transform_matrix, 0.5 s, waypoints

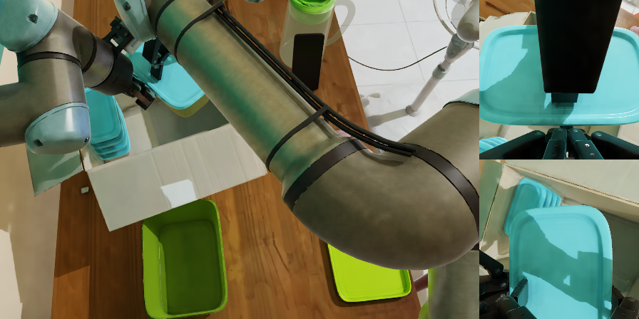R 618 45 263, -24 31 -92, 55 -73 -40, 84. L 575 97 248, 23 -32 -92, -80 -60 1, 0. Camera 119 -26 901, 41 -5 -91, -12 -99 0
right matrix: 0.798 0.551 -0.245 0.618 0.603 -0.733 0.315 0.045 -0.006 -0.399 -0.917 0.263; gripper: 0.084
left matrix: 0.553 -0.800 0.233 0.575 -0.732 -0.600 -0.323 0.097 0.398 0.008 -0.917 0.248; gripper: 0.000

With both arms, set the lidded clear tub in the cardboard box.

right matrix: 0.796 0.552 -0.249 0.620 0.606 -0.730 0.316 0.049 -0.007 -0.403 -0.915 0.232; gripper: 0.083
left matrix: 0.551 -0.801 0.236 0.579 -0.731 -0.599 -0.328 0.096 0.404 0.008 -0.915 0.221
